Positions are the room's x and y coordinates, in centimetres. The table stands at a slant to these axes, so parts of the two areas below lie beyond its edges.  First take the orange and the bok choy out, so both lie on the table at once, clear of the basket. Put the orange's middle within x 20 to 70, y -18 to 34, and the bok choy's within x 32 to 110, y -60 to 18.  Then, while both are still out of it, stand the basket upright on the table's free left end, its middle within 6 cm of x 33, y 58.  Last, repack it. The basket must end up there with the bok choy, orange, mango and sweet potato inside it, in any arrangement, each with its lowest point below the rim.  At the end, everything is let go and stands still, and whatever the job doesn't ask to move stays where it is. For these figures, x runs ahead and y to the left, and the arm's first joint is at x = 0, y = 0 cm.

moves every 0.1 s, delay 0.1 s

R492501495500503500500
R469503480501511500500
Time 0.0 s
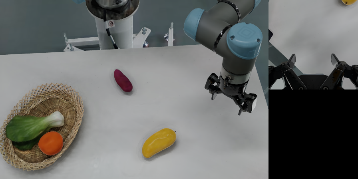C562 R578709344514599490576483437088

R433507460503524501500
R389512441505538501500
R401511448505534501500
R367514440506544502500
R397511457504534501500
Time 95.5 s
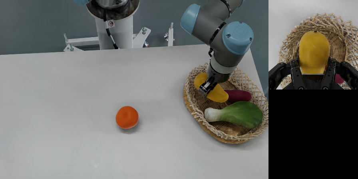C562 R571728367500600500428500431059

R499527500
R499524500
R499520500
R500515500
R500511500500501500519
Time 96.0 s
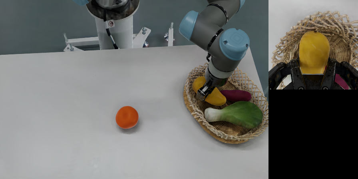C562 R571734367500600500428500431059

R500507500500501500519
R499505500500501500519
R499504501500500500519
R499503501500500500519
R499503500
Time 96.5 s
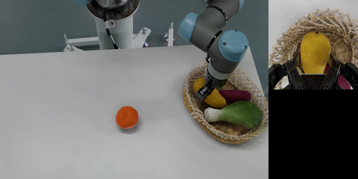C562 R571736367500600500428500431075

R500503500
R500502500
R500502500
R500502500
R500502500
R499502500
R499502500
R500496500
R499490500
R499484500
R500478500
R500475499
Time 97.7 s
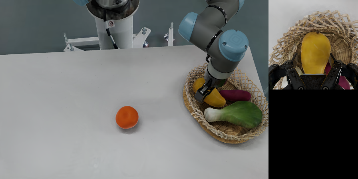C562 R570735367500600500428500431078

R500474499
R500473499
R500475499
R500478500500500500511
R500481500500500500511
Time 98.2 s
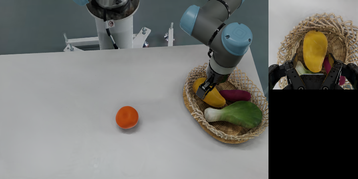C562 R571728367500600500428500431078

R500486500500500500511
R500490499500500500511
R501494499499500500505
R501496499
R500497499
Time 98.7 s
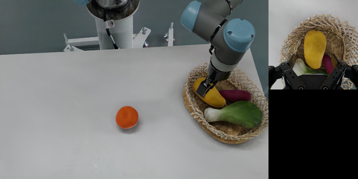C562 R570724367500600501428500431088

R500498500
hold
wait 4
R486500491500503500500
R447501469500511500500
R393502446501522500500
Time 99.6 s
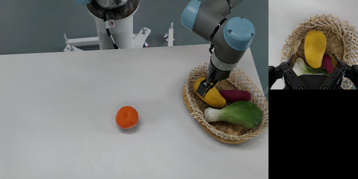C562 R570724367500600500427500431088

R400502450501521500500
R358503442500529500500
R389503458500522500500
R359503459500527500500
R391502472500521500500
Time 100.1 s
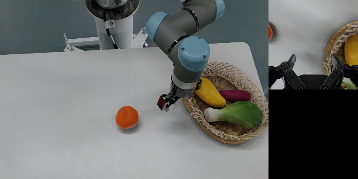C562 R537724352500600500413500450088

R377503476500523500500
R393502484500520500500
R419502490500515500500
R447501494500510500500
R470501498500506500500
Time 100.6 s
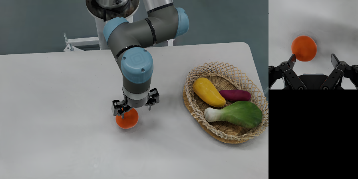C562 R505725345500600500405500470088

R485500499
R493500499
R497500500
hold
hold
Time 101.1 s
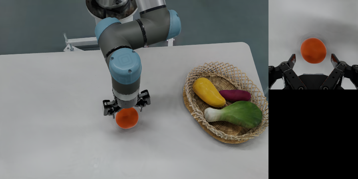C562 R499725344500600500404500473088

hold
R499506500
R499512500
R499518500
R499523500
R500525500
R500524500
R500523500
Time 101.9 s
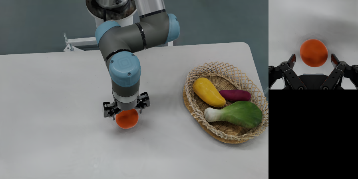C562 R499730344500600500404500474088

R500521500
R500519500
R500517500
R500515501
R500513501
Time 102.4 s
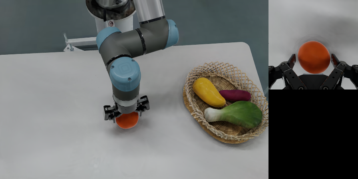C562 R499735344500600500404500474088

R500512501
R500511500
R500510500
R500508500501500500460
R500506501501499500460
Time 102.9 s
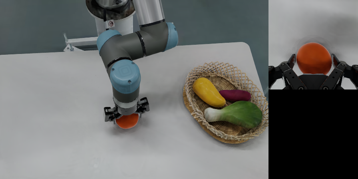C562 R499738344500600500404500474088

R500504501501499500460
R500503500
R499502500500500500460
R500502501500500500460
R500502501500500500460
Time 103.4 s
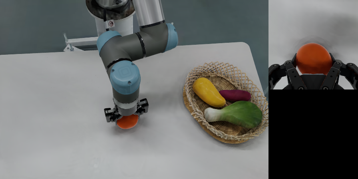C562 R499739344500600500404500473076

R500502501500500500460
hold
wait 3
R500495501
R500489501
R499483501
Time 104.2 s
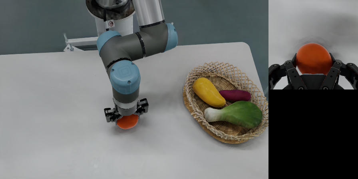C562 R499738344500600500404500473076

R500484500
R500488499
R500493499
R500496499
hold
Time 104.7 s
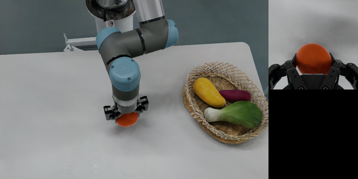C562 R499735344500600500404500473076

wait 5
R503500501
R510498501500502500490
R521494502500504500490
R535490503500507500490
R550485505500510500490
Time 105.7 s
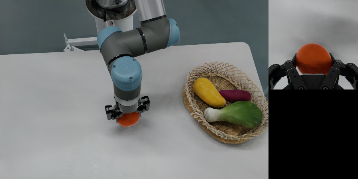C562 R501734344500600500403500475076

R563480509500513500490
R575476513500515500490
R585473518500517500490
R593470523500519500490
R599467529500521500490
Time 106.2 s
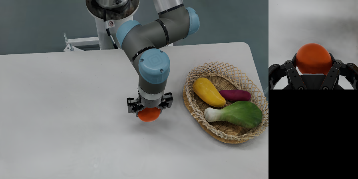C562 R520728347500600500401500488076

R602465535500522500490
R602464542500522500490
R601463547500522500490
R597463551500522500490
R592464554500521500490
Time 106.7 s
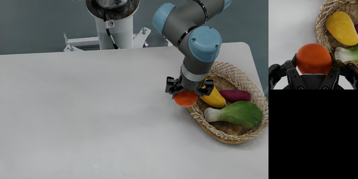C562 R550717357500600500401500510076

R584466555500520500490
R576469554500519500490
R566472551500517499490
R555476546500515499490
R544480538500512500490
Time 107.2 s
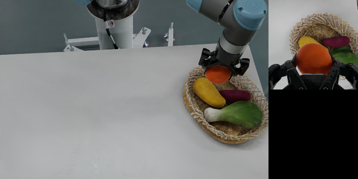C562 R575707373500600500405500530076

R531485529500508500490
R520490519500505500490
R512495511
R506497506
R503499503
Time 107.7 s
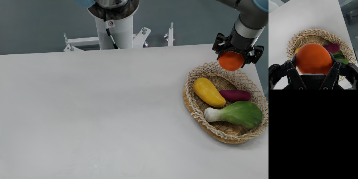C562 R583703381500600500408500538076

R502500502
hold
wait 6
R499506500
R499512500
R499518499
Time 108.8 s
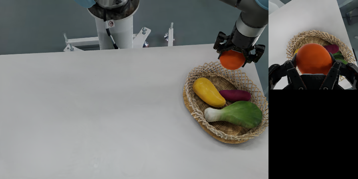C562 R584703382500600500408500539075

R499522499
R499525499
R499526499
R499526500
R499526500
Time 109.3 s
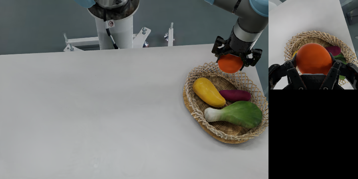C562 R584709381500600500408500539075

R499522500
R499522500
R499522500
R499524500
R499525500
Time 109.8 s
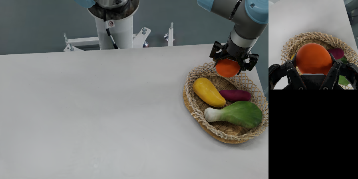C562 R584716382500600500408500539075

R499526499
R499526499
R499526499
R499526500
R499522500
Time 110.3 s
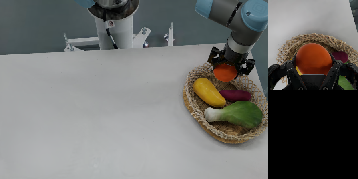C562 R584723381500600500408500539075

R499522500
R499522500
R500524500
R500524500
R500520500
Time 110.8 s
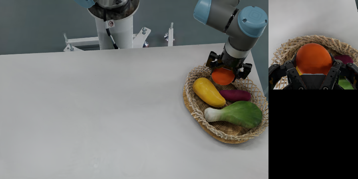C562 R584729381500600500408500539075

R499516500
R499511500500499500514
R499507500500499500513
R499504500500499500513
R499503500501500500513
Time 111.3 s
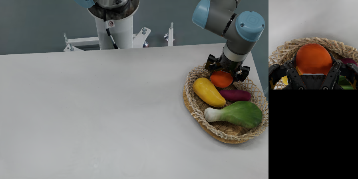C562 R584733381500600500408500538075

R500502500501500500513
hold
hold
hold
hold
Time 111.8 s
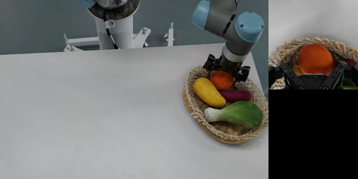C562 R584734382500600500407500538088

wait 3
R499494500
R499488500
R500482500
R500477499
R500474499
R500473499
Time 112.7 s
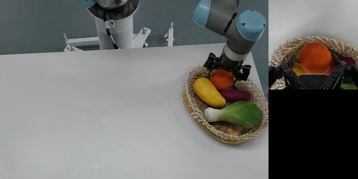C562 R584731382500600501408500538088

R500473500
R500473500
R501477500
R501482500
R501486500
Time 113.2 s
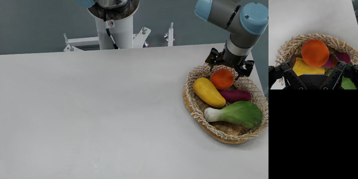C562 R584724381500600501408500538088

R501487500
R500487500
R500489500
R500492500
R500494500
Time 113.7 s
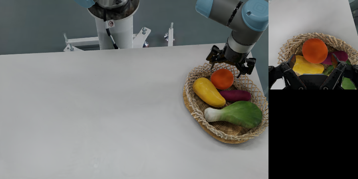C562 R584721381500600501408500538088

R501496500
R501497500
R501497500
R500497500
R500498500
R500498500
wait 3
R511493508499497500500
R530482523499493500500
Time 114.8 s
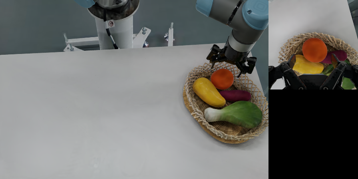C562 R584720381500600501408500538088

R539477531499491500500
R535479527500492500500
R524485520500494500500
R514491511500497500500
R507496506
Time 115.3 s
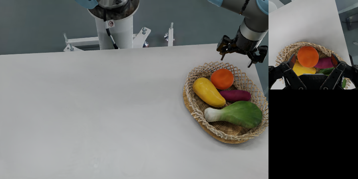C562 R593715388500600500405500532088

R504498503
R502499501
hold
hold
hold
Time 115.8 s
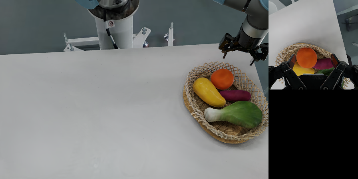C562 R594714389500600500405500531088

hold
hold
hold
hold
hold
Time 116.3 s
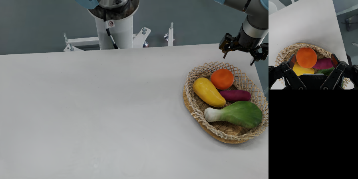C562 R594714389500600500405500531088

hold
hold
hold
hold
hold
